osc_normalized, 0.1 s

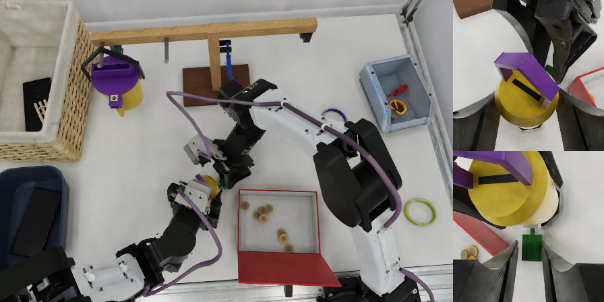R 270 -8 41, -51 54 -67, 84 47 -26, 24. L 242 38 70, 86 -43 -26, -44 -90 1, 58. Camera 68 -4 811, 33 -1 -94, -7 -100 -1

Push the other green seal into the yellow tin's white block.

[-0.006, 0.014, 0.003, 0.000, 0.000, 0.000, 1.00, 0.000, 0.001, -0.004, 0.000, 0.000, 0.000, 0.59]
